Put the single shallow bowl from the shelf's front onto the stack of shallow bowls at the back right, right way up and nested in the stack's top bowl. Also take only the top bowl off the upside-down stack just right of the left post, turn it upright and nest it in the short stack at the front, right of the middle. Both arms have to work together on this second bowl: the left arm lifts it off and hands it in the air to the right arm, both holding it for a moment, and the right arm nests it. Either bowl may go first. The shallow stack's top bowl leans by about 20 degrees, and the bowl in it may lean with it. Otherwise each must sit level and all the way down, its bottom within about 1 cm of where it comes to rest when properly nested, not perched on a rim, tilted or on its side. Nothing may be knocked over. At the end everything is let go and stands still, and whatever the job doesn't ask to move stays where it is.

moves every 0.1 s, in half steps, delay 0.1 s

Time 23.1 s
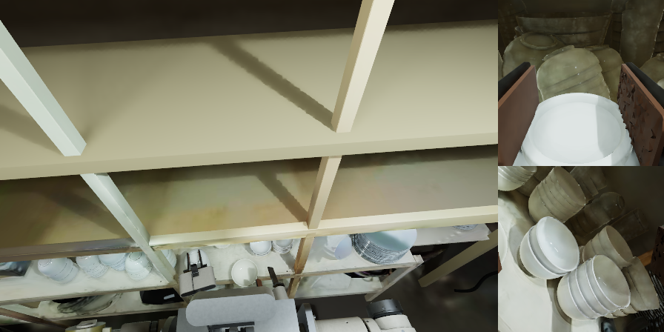C550 R508777335477519595555422529084 L426787364473506596596500527045

L504478499
L510474499
L508478501
L514484498
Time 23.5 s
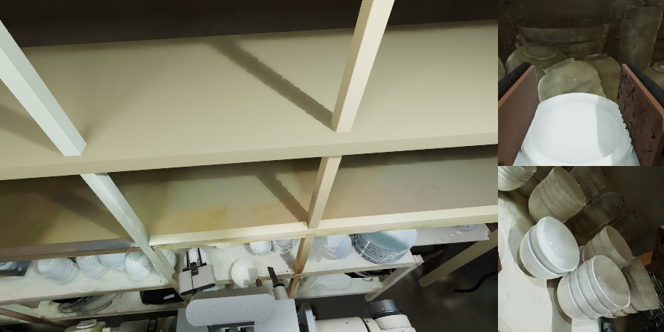C550 R508777335477519595555422529084 L426782364473506596596501527045

L523488496
L521490497
L523492499504502486490
L527494498507504475490
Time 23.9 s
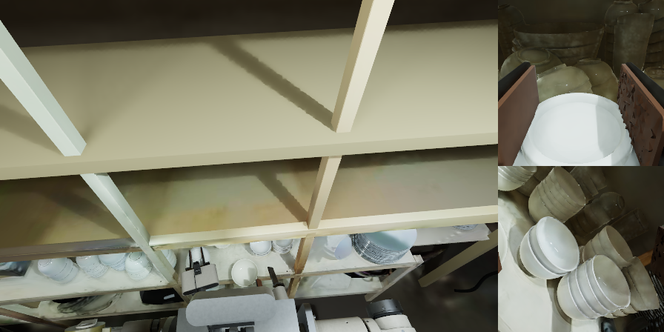C550 R508777335477519595555422529084 L430780364473506596596498527045

L519496497506502482490
R498500501500500503500 L516496497506502479490
L520496499509506468490
L519500497510506465490
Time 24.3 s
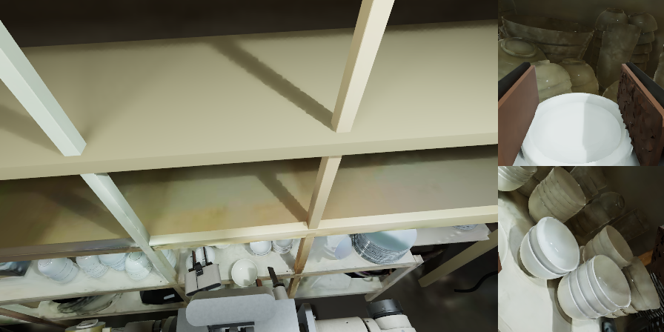C550 R508777335477519595555422529084 L435779363477505597595479524045

L517500496510504465490
R500500500500500500490 L519500497507506465490
R500500500500500500490 L519500497507506465490
R500500500501500502491 L519498497507504465490
